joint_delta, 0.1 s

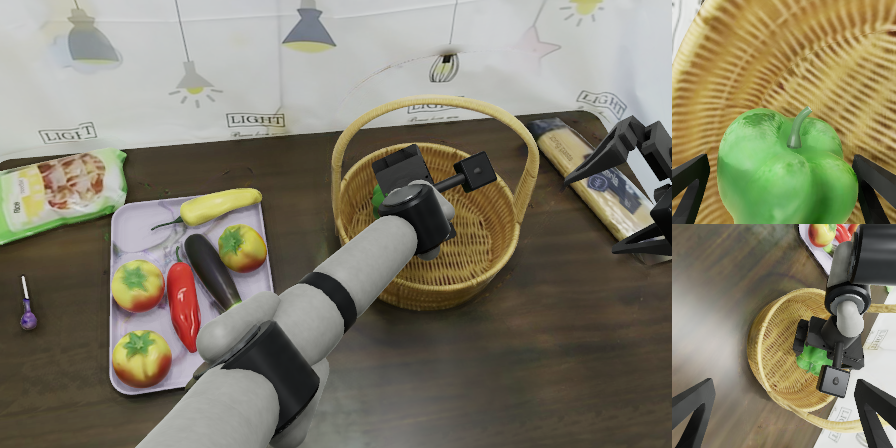R joints -52 98 -63 -101 -1 -56 -32, 336 -305 261, 23 64 -73, 71 40 58, 89. L joints -36 -21 -59 -47 -16 39 -18, 546 -203 56, 52 -33 -79, -85 -15 -50, 89. Camera 24 85 842, 54 -17 -82, -31 -95 0

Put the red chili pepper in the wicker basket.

L467556453386554575485501
